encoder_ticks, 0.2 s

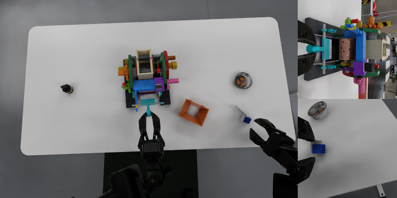R joints 41 -26 -29 -126 -144 -6 -58, 300 -424 55, 52 10 -85, -82 31 -47, 35. L joints 4 20 -58 -123 28 22 72, 350 -2 101, 89 5 -46, 6 -100 1, 18. Camera 284 -8 867, 17 1 -99, -3 -100 -1
2514,1749,1713,617,415,1974,1392,35,2095,2275,1385,645,2370,2294,2867,18

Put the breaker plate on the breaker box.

2503,1745,1726,631,421,1973,1400,36,2090,2272,1392,649,2376,2299,2861,3
